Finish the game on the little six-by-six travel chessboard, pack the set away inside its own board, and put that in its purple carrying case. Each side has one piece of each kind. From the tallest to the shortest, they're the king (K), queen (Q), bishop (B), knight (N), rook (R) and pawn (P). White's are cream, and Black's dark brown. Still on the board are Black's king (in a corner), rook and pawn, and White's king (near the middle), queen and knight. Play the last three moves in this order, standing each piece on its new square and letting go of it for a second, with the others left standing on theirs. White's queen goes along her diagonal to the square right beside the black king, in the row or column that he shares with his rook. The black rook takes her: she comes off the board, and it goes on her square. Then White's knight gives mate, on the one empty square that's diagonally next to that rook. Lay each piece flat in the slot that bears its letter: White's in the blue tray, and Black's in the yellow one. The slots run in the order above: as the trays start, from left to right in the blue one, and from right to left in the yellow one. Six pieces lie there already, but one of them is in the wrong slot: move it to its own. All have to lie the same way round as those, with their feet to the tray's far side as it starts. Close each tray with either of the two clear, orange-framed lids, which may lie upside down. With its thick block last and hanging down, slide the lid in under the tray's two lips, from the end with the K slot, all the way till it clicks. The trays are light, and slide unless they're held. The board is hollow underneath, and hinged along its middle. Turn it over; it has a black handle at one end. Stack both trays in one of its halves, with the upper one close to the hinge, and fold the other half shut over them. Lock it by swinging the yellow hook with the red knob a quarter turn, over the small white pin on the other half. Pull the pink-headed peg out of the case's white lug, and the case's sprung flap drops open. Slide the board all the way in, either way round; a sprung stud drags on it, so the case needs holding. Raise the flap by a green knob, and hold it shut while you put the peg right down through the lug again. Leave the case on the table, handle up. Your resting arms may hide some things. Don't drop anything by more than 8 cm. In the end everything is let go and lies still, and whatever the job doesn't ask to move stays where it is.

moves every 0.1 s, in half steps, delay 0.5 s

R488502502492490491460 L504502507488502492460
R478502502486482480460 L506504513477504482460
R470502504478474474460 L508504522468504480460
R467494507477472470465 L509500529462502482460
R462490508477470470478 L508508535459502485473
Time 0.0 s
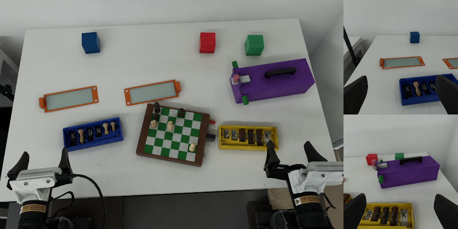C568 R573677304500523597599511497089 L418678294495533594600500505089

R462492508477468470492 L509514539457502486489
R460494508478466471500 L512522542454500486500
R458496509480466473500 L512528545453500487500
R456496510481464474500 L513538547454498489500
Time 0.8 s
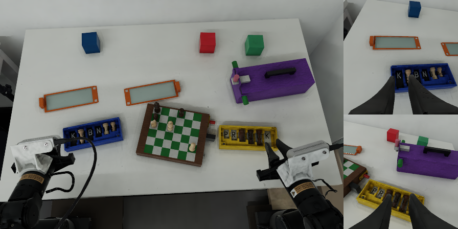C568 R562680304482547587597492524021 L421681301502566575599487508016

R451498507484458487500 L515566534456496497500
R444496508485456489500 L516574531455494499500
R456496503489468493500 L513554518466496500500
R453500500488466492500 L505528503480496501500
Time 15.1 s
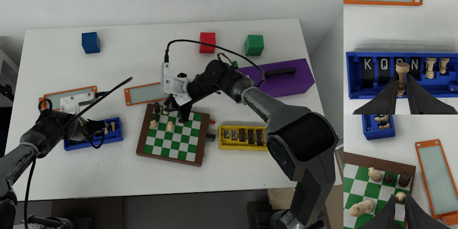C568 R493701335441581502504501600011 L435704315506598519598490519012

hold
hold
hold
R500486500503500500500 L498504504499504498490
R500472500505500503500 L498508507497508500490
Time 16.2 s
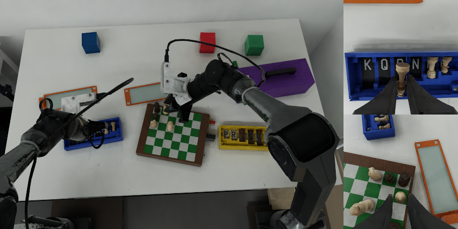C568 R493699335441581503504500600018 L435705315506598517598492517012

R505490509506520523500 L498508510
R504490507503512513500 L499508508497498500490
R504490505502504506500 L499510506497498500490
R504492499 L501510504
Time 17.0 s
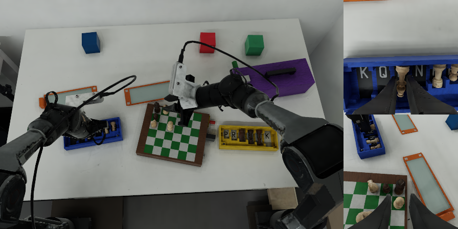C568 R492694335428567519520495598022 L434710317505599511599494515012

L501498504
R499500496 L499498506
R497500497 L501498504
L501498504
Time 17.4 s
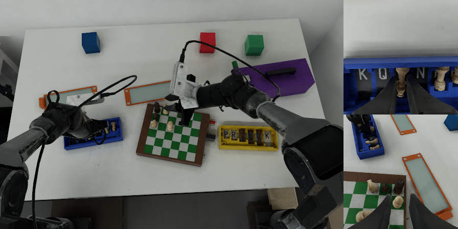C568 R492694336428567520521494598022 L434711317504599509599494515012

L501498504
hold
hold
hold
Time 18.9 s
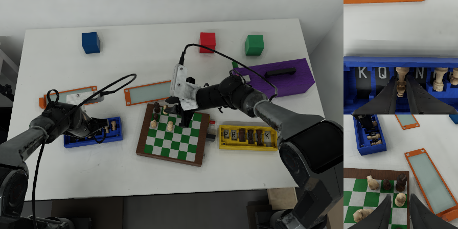C568 R493698335429568516521498598022 L434711318505599511599493516012

R497506503
R498504504
R500504503
hold
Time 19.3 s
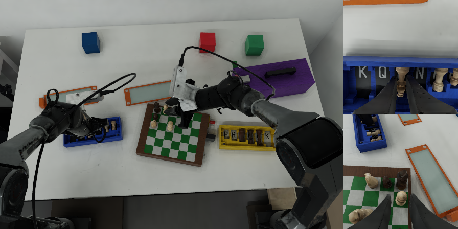C568 R493701335429569515521500598022 L434711319505599511598493516012

hold
hold
hold
hold
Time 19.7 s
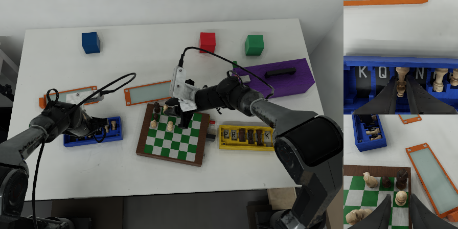C568 R492702335429569515521501598022 L434711319505599511598493516012

R498500501499500498478 L502502499497500500514
R498500501499500498478 L502502499497500500506
R500500500499500498489
R500502497499500498489
R500502497500500500489
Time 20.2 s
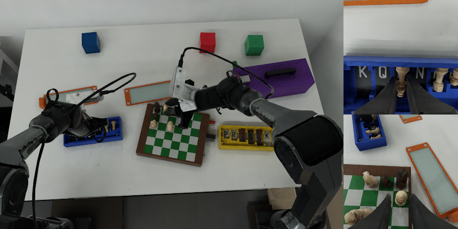C568 R492702335429569514521501598022 L434711319505599511598493516012

hold
hold
R500482497504500502490 L500482500507500499500
R500464497508500504490 L500466500512500498500
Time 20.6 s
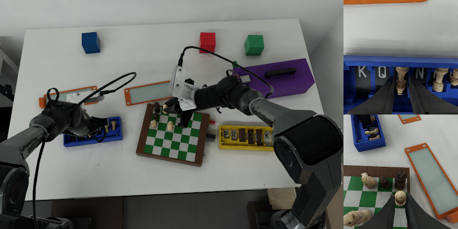C568 R492702335429569515521501598012 L434711319505599510598494516018

R500444497517494502490 L498454501519502497500
R497430497523488499490 L497452500520504499500
R492426496529478494490 L481462503528508505500
R485424497534472490490 L466470510536514512500
R475428492534468487490 L449472519545516517500
R471434490534468485490 L439468527551516520500
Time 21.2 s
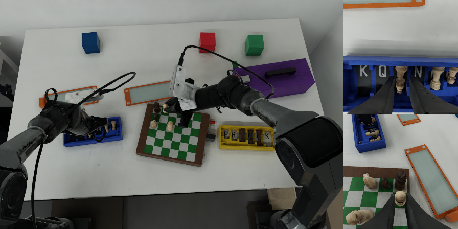C568 R492701335429569515521500598012 L434709319505599512598493516018

R463444489533468483490 L433462532552514519506
R458450491534468482490 L430456535554514518506
R455456493533470483490 L427454537554514515500
R452462496533472483490 L428450539554514512500
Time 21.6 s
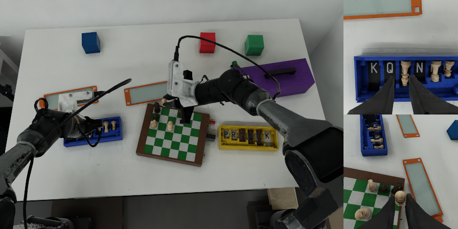C568 R492691336429568518511485598012 L432704318505597522599492512018

R463474502525482490490 L453458534543514508500
R461482504525484490490 L456456534541520505500
R456486503525482490490 L450452537541522502500
R457486507526484491490 L460456533536522499500
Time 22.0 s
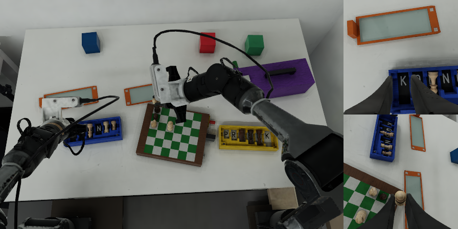C568 R485682332433573514484467593012 L418700320495588547600502505023

R446486504529480488490 L469462528535532492500
R436488501534478487490 L468464527534536485500
R425490500537476485490 L475464526530544477500
R419492500540474485490 L491464526526550475500
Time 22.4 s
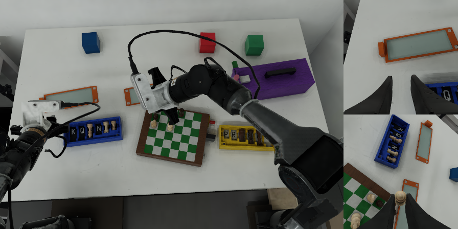C568 R478679328437577512466459585012 L406695324491576564600509503023

R416496499543474485490 L505470519521552472500
R413500499544474487490 L516474513517552470500
R411502499547476487490 L520476509514536476500
R409502500548476489490 L521478506512520483500
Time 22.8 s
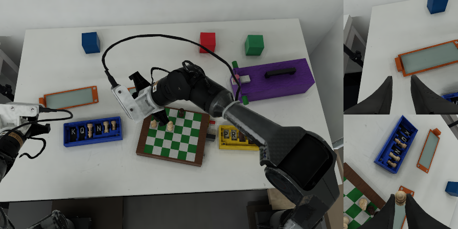C568 R470679326443581512450454573012 L395691327501566575599509491023

R434490508536484496490 L519478507510508487500
R434490508537484498490 L515478508510502487500
R428492508541482497490 L513476510511502488500
R439484514540486501490 L513476510511502488500
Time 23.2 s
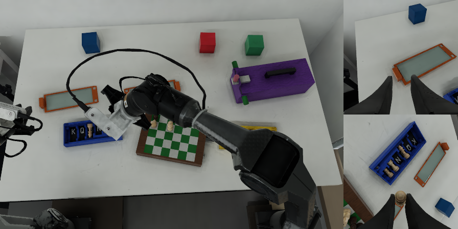C568 R460683322450585516434451557012 L392690330524560576595501469023

R435492507543484498490 L510480509509500490500
R429494505547482497490 L506484508506500492500
R424502509553480495490 L502490506
R427502509555480494490 L501496502
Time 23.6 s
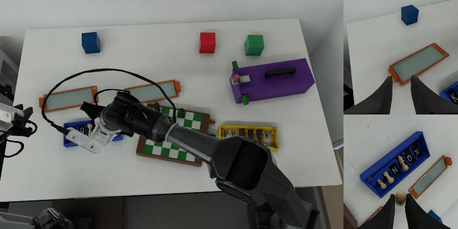C568 R448690319458588523421452538012 L393690330532559574592499461023

R445486512544484500490
R454480517543486501490
R457472517541486502490
R458470522543486501490
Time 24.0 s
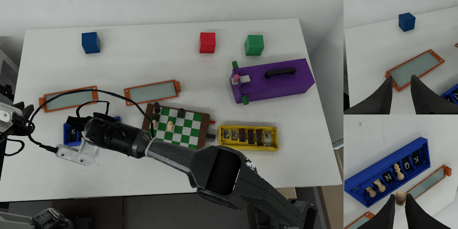C568 R441695317462587531415454525012 L395688331535555576592496460023

R465464521537488503490
R468460518534488503490
R473456520532488504490
R475460520531488503490
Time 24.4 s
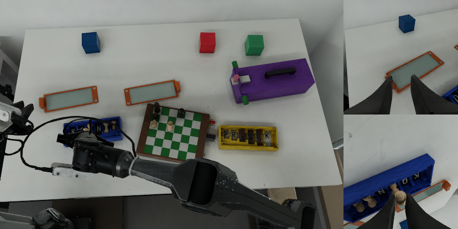C568 R434705314467584543409460510012 L395687331536554577592495461023

R477464519531488503490
R477470519528488503490
R477474516527488501490
R476472512525488502490
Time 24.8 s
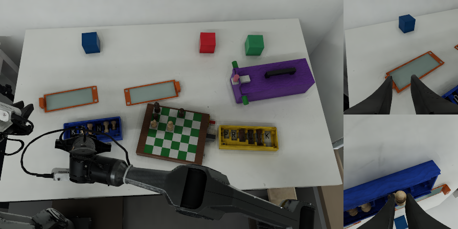C568 R432709316470580552407464501012 L395687331536554577592495461023

R479472512521490503490
R481472511518490503490
R482472513517492504490
R482472513517492504490
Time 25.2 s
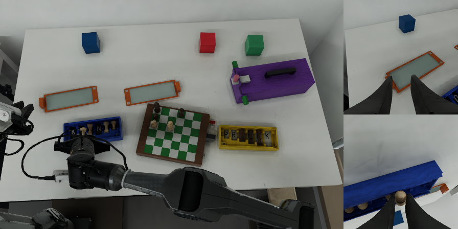C568 R431709317471576558406466496012 L395687331536554577592495461023

R483472511515490506490
R483474511514492504490
R488476510511494504490
R494478508507496502490
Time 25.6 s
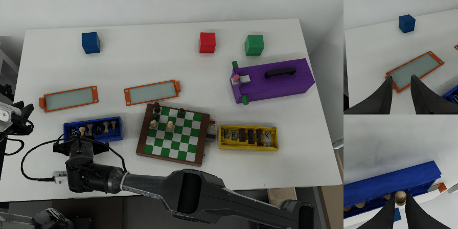C568 R431709317471574560406467495012 L395687331536554577592495461023

R494478505
R495480504
R497480503
R497482503
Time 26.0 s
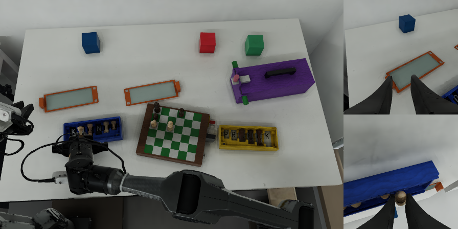C568 R429709318469572562406468491012 L395687331536554577592495461023

R498484501
R500488503
R501492502
R501496502
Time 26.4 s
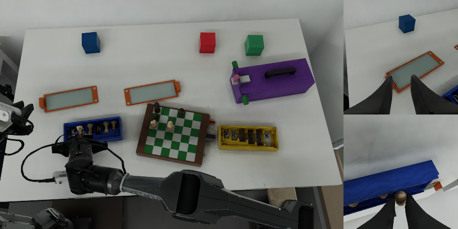C568 R429709318468571563406468489012 L395687331536554577592495461023

hold
hold
hold
R501502504502502499490
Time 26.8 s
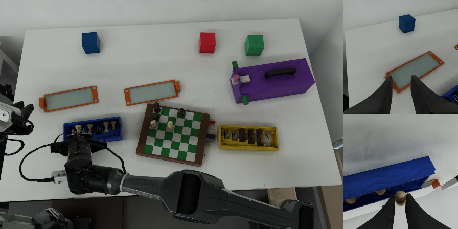C568 R428707318467570563406467489012 L395687331536554577592495461023

R499504511504502499490
R499512511
R502526509502502496490
R502534506
R502534506
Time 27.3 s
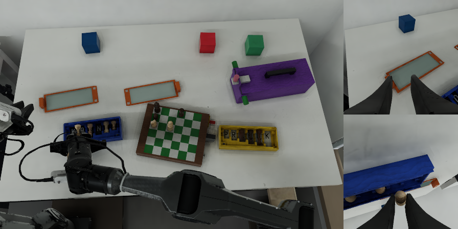C568 R428706318467570563406467488012 L395687331536554577592495461023

R502528506
R503526510499502496490
R502526514
R503524516
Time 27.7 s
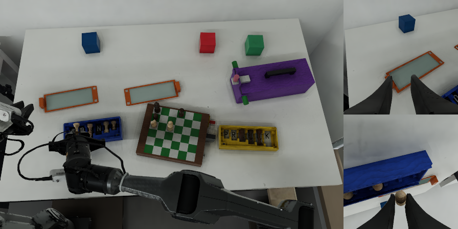C568 R427705319467569565407466488012 L395687331536554577592495461023

R507524512
R508520509
R508518506
R507518505
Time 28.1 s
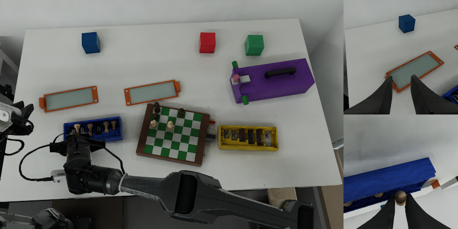C568 R427708319467569565406467488012 L395687331536554577592495461023

R507518505
R507516505
R504510505
R503504503
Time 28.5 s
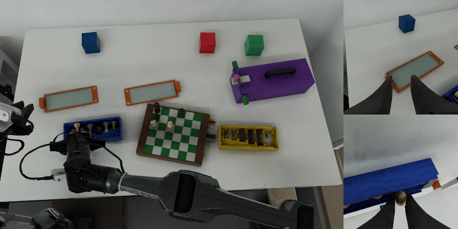C568 R427709321468569565406468487012 L395687331536554577592495461023

hold
hold
hold
R499498498500500500514
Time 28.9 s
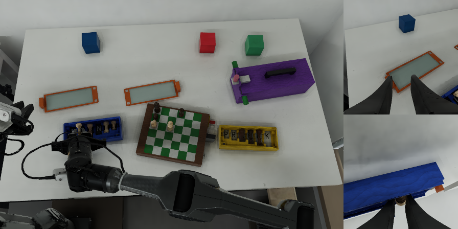C568 R427711321469570565406469488012 L395687331536554577592495461023

R499498498500500500506
hold
hold
hold
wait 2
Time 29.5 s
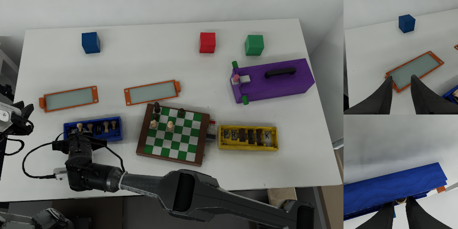C568 R428711321469570565406469489017 L395687331536554577592495461023

R502484499
R502468499501500504500
R502456499498500507500
R502446499496502511500
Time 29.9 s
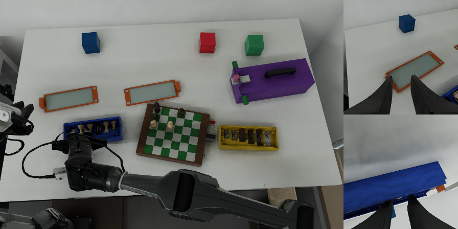C568 R428711321469570565406469489018 L395687331536554577592495461023

R506458501482506515500
R515474503468510521500
R529484507458514522500
R538486508455518521500
R548482507455520521506
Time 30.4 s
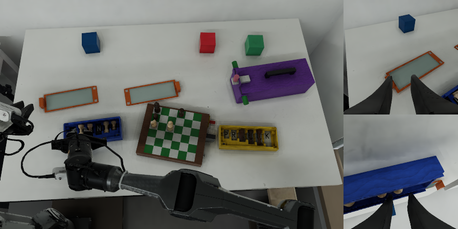C568 R428709321469570565406469489018 L395687331536554577592495461023

R554480505457522523506
R562478506457524523500
R566478507458526525500
R570478506458530525500
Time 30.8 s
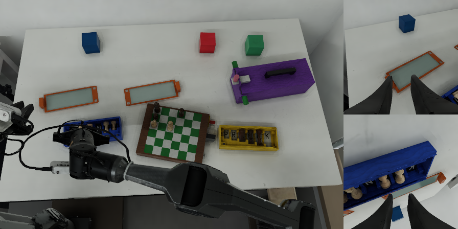C568 R432704321467577555408460501018 L395687331536554577592495461023

R572480508459532526500
R543488501473522520500
R543492501473524520500
R548492502470528523500
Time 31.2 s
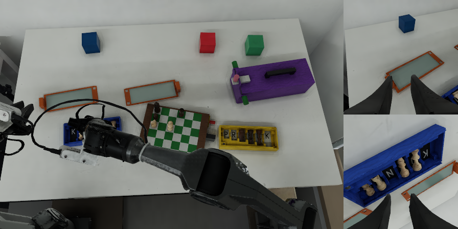C568 R443701323468585541413456523023 L395687331536554577592495461023

R537496501474524519500
R544494505474528522500
R551494505472532523500
R564494504468540527500
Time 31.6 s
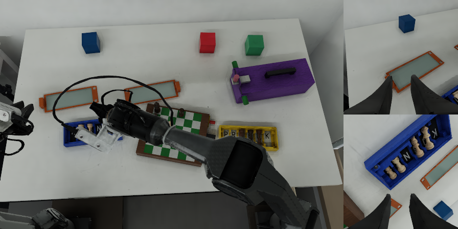C568 R455697325467589532421455542023 L395687331536554577592495461023

R566494507467544530500
R565496509467546530500
R560498510469546531500
R557502509469548531500
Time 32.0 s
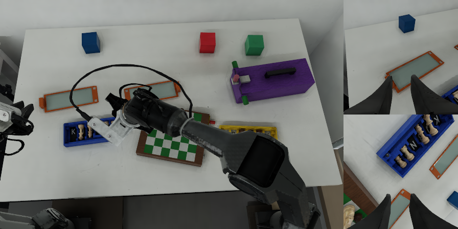C568 R465695326465590526431456557023 L395687331536554577592495461023

R555504509469548531500
R550506510470548530500
R547508510472550531500
R543512511473550530500
